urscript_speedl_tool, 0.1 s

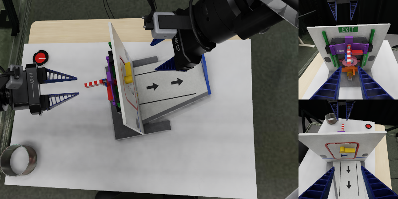R -61 580 229, -75 65 -13, -17 0 99, 61. L -269 616 173, 93 34 16, 17 2 -99, 37. Camera 856, -13 97 21, 99 13 0

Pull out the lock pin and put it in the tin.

speedl(in_tool([0.000, 0.000, 0.000, 0.00, 0.00, 0.00]), a=5) # right
rq_move(108) # right
speedl(in_tool([0.004, -0.001, 0.002, 0.00, 0.00, 0.00]), a=5) # left
rq_move(164) # left
